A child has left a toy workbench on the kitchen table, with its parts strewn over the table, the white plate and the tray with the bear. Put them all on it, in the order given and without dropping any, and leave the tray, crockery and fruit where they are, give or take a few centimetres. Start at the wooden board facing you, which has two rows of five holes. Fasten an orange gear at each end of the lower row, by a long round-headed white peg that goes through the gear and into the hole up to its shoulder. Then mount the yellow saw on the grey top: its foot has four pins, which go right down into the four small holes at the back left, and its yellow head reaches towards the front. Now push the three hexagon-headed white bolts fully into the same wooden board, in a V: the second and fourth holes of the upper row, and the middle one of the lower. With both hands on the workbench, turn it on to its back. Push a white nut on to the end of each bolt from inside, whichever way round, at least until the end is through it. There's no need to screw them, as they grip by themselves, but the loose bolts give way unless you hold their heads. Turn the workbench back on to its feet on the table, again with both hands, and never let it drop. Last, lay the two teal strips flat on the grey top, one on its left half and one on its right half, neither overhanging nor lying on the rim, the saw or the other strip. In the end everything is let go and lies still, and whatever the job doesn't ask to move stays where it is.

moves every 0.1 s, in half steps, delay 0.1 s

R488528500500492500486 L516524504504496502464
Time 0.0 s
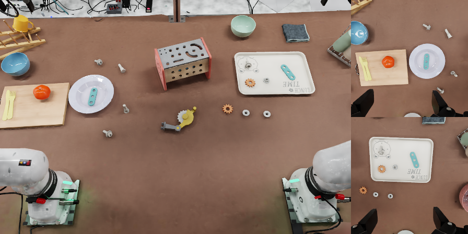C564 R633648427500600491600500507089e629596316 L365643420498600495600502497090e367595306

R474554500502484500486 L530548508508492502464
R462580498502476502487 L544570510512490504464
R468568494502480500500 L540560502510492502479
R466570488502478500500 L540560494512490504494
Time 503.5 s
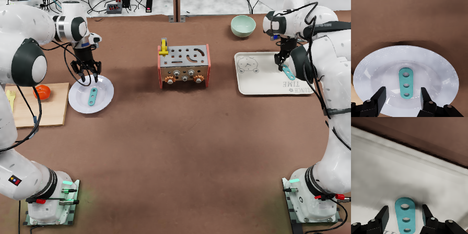C564 R639761446517591462592499538057e609641368 L390745420497591459600500493057e388615348

R500498496
R500498496
R498496496
R498498496
R498498498
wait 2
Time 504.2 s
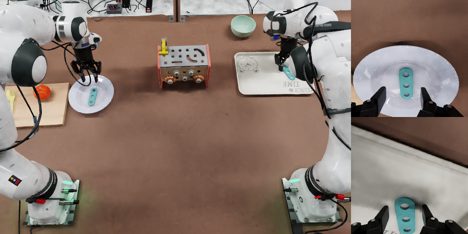C564 R639761446516591461593499538057e609641369 L390745420497591459600500493057e388615348

R498498500502500502460
R498498500502500502460
R500498500502500500460
R500500498502500500460
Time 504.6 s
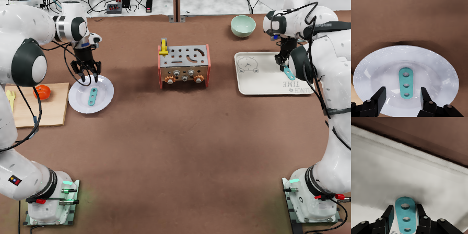C564 R639761446516591461593500538038e609641369 L390745420497591459600500493057e388615348

R500500498500500500466
R500500498500500500466
R500500498500500500466
hold
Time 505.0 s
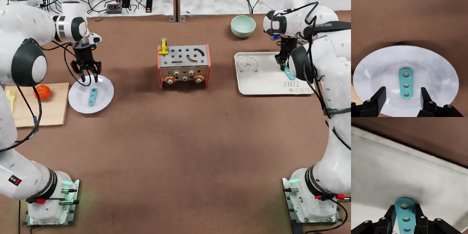C564 R639761446516591461593500538034e609641368 L390745420497591459600500493057e388615348

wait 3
R496472494500502500490
R494442492
R492418488500506500490
R474412466500514500490
R460420444498524498490
R446436428498530496490
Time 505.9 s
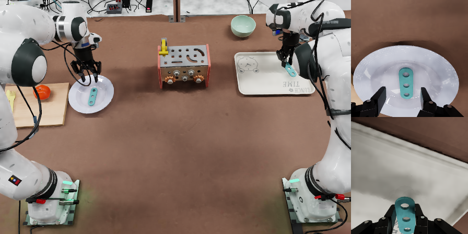C564 R637752446513592462594501535034e610636366 L390745420497591459600500493057e388615348

R434450418498534496490
R430458416498536496490
R428460414498538498490
R450468436500530498490
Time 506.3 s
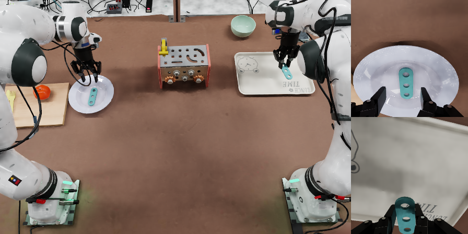C564 R628745436508591460598501521034e608627359 L390745420497591459600500493057e388615348

R450466440500532498490
R446466442500534498490
R440466442502538498490
R432462438502540498490
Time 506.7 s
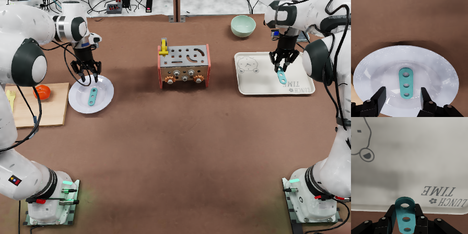C564 R621742429503591458600501508034e607621354 L390745420497591459600500493057e388615348

R426460438502542498490
R430462444502540498490
R428462446502542498490
R426462448502544498490
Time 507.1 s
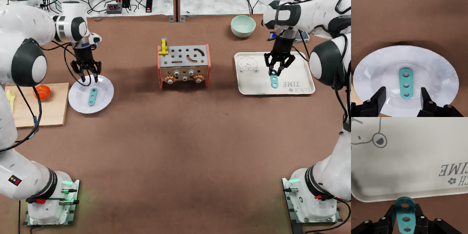C564 R609737419494590457599501488034e607614345 L390745420497591459600500493057e388615348

R434466454504540498490
R430466456504542498490
R426464456504544498490
R434468464502540498490
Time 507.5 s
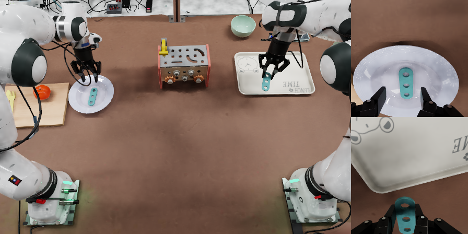C564 R599733413487590459595500469034e609608338 L390745420497591459600500493057e388615348

R430466466502542498490
R424464468502546500490
R436470474502540500490
R430468476502542500490
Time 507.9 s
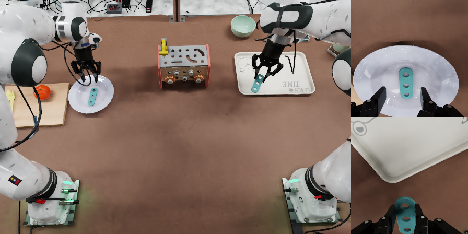C564 R588729408480591463587499452034e611604331 L390745420497591459600500493057e388615348

R424466476502546500490
R436470482502540500490
R428468484502542500490
R420466486502546500490
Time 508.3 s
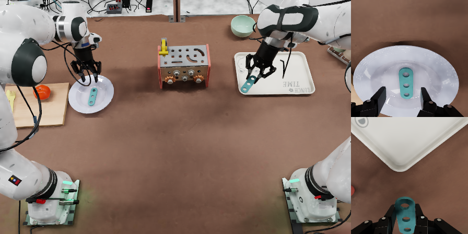C564 R578726404474591467577499436034e614601326 L390745420497591459600500493057e388615348

R432472490502538500490
R424470492502540500490
R418470496502546502490
R434474498502538502490
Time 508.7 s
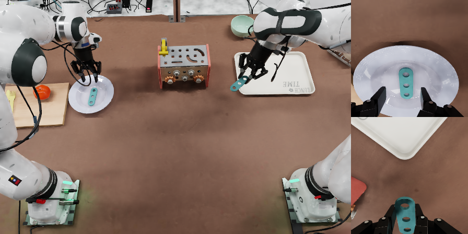C564 R567723403468591473563499423034e616599322 L390745420497591459600500493057e388615348

R428472500500540502490
R420470506500546502490
R434474508500538502490
R426474510500540500490
